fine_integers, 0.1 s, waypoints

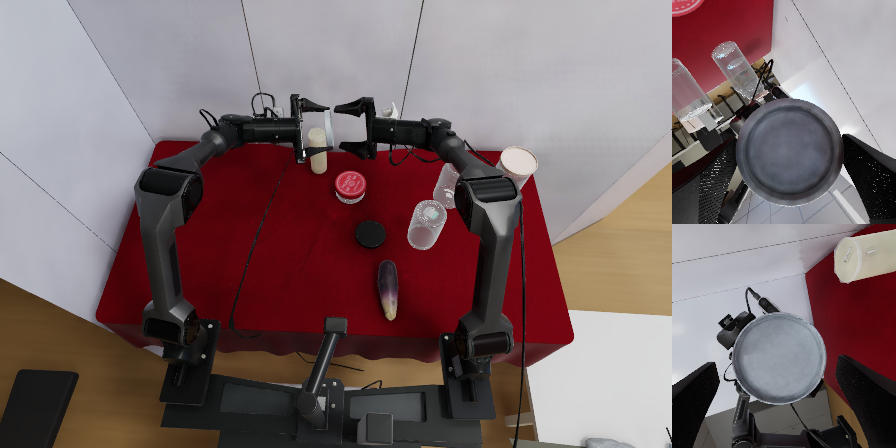R 480 -15 271, 22 96 -17, -20 -13 -97, 98. L 481 27 263, 28 -93 -23, 84 12 53, 88. Camera -195 -33 976, 50 3 -87, 5 -100 0
47984,-1473,27132,-17101,3353,-398,9812,48119,2666,26331,14635,10981,-5005,8803

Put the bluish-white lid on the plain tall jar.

47978,-371,26821,-17134,3236,-395,9977,48103,2624,26419,14702,10908,-4950,7524
